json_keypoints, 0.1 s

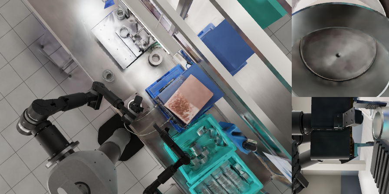R 414 -37 245, -3 100 1, 0 1 -100, 48. L 390 144 162, -3 8 -100, -87 -49 -1, 75. Camera 447 102 1491, 3 3 -100, 77 -64 0
{"right": {"points": [417.5, -157.3, 243.3, 413.9, -37.8, 278.7, 414.1, -37.0, 210.6]}, "left": {"points": [393.8, 135.0, 281.2, 348.3, 120.7, 161.2, 431.3, 167.8, 162.1]}}

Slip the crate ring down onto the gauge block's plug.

{"right": {"points": [417.5, -157.1, 243.4, 413.9, -37.5, 278.5, 414.1, -36.8, 211.0]}, "left": {"points": [393.4, 135.2, 267.6, 366.4, 130.8, 147.6, 414.3, 157.6, 148.4]}}
